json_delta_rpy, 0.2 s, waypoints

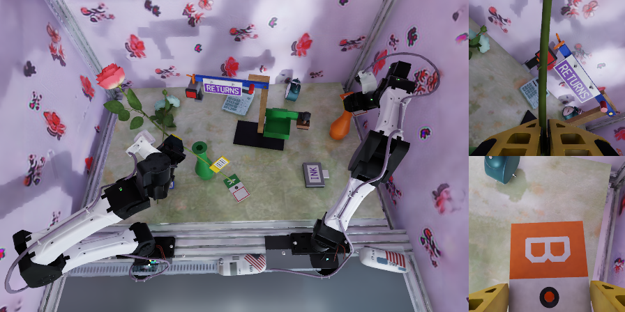R 466 -473 209, 59 17 -79, 28 -96 0, 57. L 245 162 323, 98 -9 -18, 8 -66 75, 4. Camera -188 -22 942, 51 1 -86, -2 -100 -2

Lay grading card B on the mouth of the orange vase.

{"right": {"position": {"x": -2.0, "y": 0.0, "z": -2.0}, "rotation": {"roll": -0.1, "pitch": 0.5, "yaw": 0.1}, "grip": 0.86}, "left": {"position": {"x": 0.2, "y": 1.1, "z": 0.9}, "rotation": {"roll": 0.7, "pitch": 0.3, "yaw": 0.1}, "grip": 0.00}}
